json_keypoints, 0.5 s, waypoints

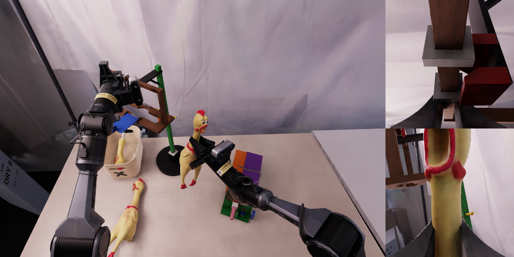R 397 36 371, 74 62 25, 67 -72 -18, 18. L 503 271 560, 100 0 -1, -1 0 -100, 12. Camera -63 51 894, 70 -1 -71, -3 -100 -2
{"right": {"points": [308.5, -38.8, 341.6, 384.7, 49.9, 374.9, 410.3, 22.1, 367.9]}, "left": {"points": [383.0, 271.6, 561.9, 502.8, 271.1, 544.4, 503.2, 271.1, 576.3]}}

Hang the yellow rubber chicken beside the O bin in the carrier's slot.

{"right": {"points": [308.4, -38.9, 341.5, 390.7, 43.1, 373.1, 404.1, 28.6, 369.4]}, "left": {"points": [382.0, 270.9, 546.6, 502.0, 270.2, 536.5, 502.0, 270.3, 556.5]}}
